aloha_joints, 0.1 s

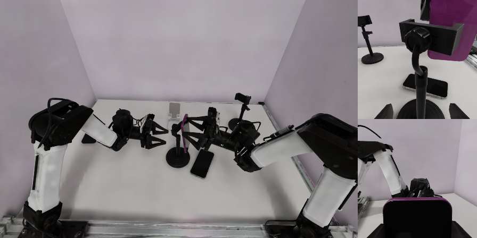R joints 43 101 38 76 -32 6, 268 -31 253, 25 95 20, 97 -26 1, 70. L joints -26 122 55 60 69 7, 330 63 136, -10 -99 -5, -100 10 0, 60. Camera -171 3 672, 75 0 -66, 1 -100 2
[-0.449, 2.136, 0.964, 1.049, 1.203, 0.114, 0.64, 0.746, 1.761, 0.666, 1.328, -0.552, 0.101, 0.75]

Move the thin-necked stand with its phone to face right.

[-0.453, 2.139, 0.965, 1.052, 1.197, 0.114, 0.63, 0.746, 1.761, 0.666, 1.328, -0.552, 0.101, 0.31]
